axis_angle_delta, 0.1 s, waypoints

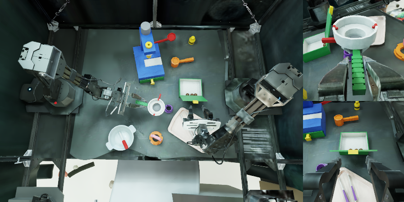R -91 -190 146, 81 0 -58, -1 -100 -2, 45. L -64 48 102, -20 -97 -16, -95 23 -20, 16. Camera -300 20 983, 27 -1 -96, 1 -100 1

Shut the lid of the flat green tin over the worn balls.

right position: -0.1 0.1 0.0; rotation: -0.86 -0.31 0.40 0.6; gripper: 4.6
left position: -2.1 3.4 -2.8; rotation: 0.56 0.69 -0.47 10.7; gripper: 0.0
